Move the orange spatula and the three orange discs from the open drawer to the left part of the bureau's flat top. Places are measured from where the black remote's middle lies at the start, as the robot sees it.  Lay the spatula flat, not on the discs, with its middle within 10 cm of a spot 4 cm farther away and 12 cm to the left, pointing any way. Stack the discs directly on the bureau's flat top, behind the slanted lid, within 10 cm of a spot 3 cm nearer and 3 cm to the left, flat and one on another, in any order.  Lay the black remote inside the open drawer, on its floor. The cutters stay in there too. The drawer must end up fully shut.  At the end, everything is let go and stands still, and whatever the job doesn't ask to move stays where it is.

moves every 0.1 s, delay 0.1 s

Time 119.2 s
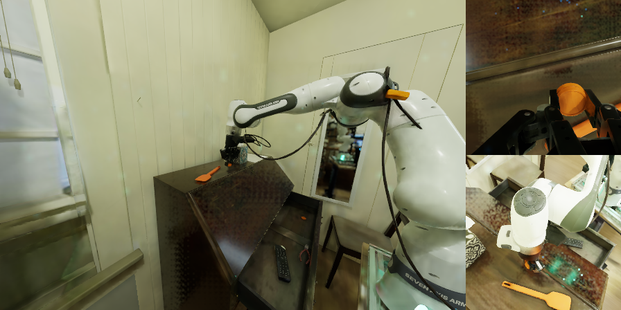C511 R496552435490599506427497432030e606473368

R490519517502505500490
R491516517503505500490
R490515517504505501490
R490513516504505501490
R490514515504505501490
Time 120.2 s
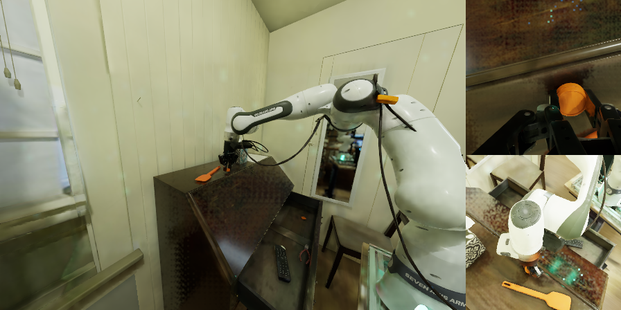C511 R495559435491599505426496432030e604476371

R493508513504504500490
R493508513504504500516
R493508513504504500516
R493506511503504501516
R494503508502503501509
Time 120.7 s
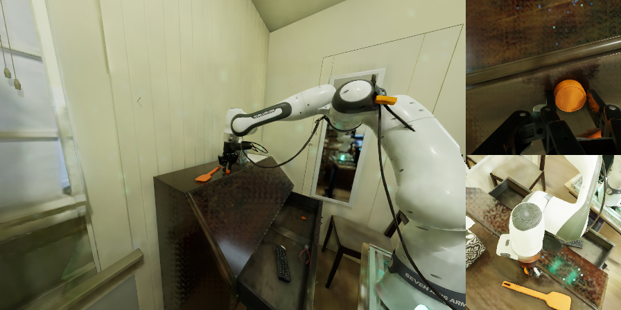C511 R494560437491599508425498434046e603477371

R496501506
R498499504
R499498502
hold
hold
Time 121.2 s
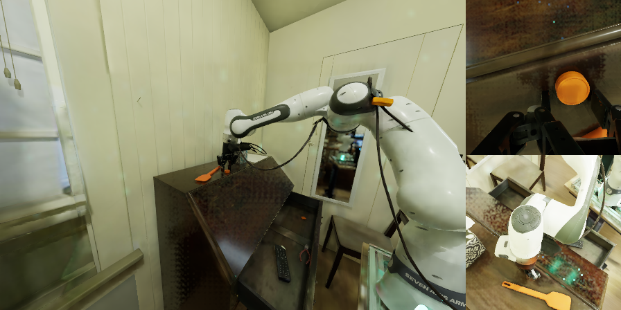C511 R493560439490599509424498435046e602478372

hold
R501501498
R501501498
R501501498
R502500499
R502500499
R502500499
R502500499
R502500499
R502500499
R502500499
R502500499
hold
R502484499
R502469499
R516453498
R529442495
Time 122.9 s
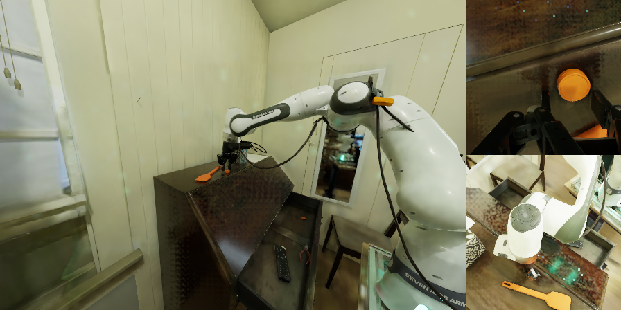C511 R494556440491599510423499436046e604476370

R541453493498498500500
R551469492498497499500
R555487490498497499500
R542498489498497499500
R540505490
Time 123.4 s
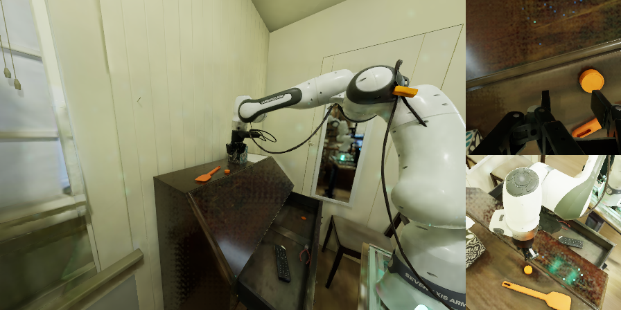C511 R510544440493599508423500436046e611468363

R539508493500497501500
R544510494500497502500
R535507495
R536509497
R536512498501498501500
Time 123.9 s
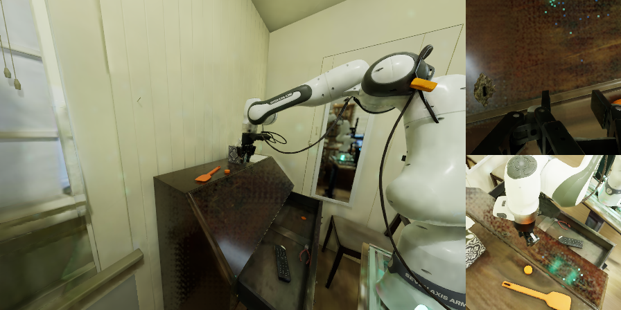C511 R523547440494600506424499435046e617462357

R540517499
R531513499
R531515501
R533517503501498502500
R537520505501498502500
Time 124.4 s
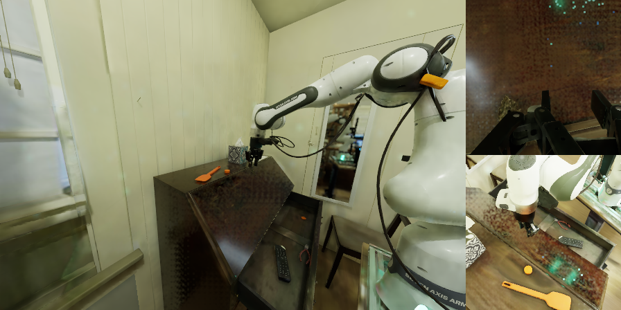C511 R536554441495600506425500434046e620459352

R529515504
R530516504
R531516504501498502500
R536519505501498501500
R529514504
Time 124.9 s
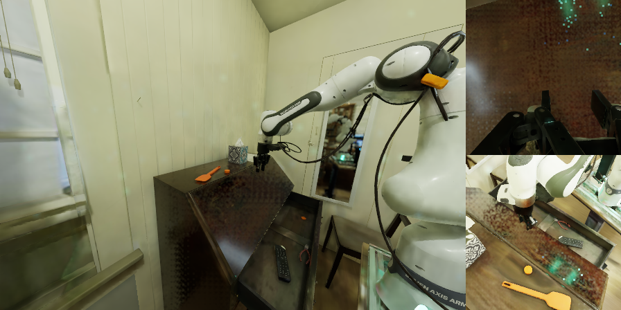C511 R549562444496600505425500434046e622458351

R529515505501498502500
R530517505502498502500
R535520506502498502500
R528515504502498502500
R529515505501498502500
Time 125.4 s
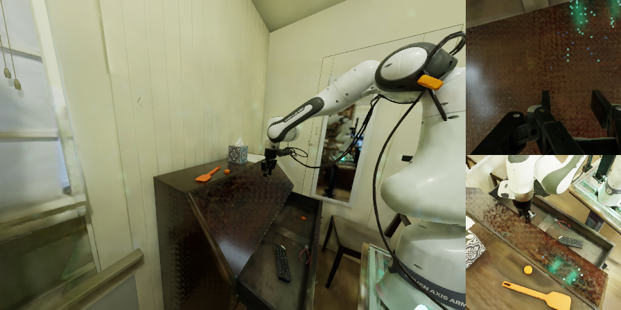C511 R561570446497600504426500433046e624458351

R530516506501498502500
R534519507501498502500
R526515505502498503500
R527516506502498503500
R528518507501498503500
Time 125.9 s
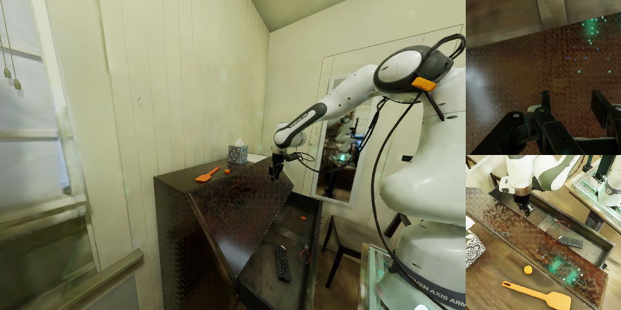C511 R573577448497600504427501432046e626458352

R533521508
R524517507
R525520508501498502505
R526522509501498502505
R531525511501498502500
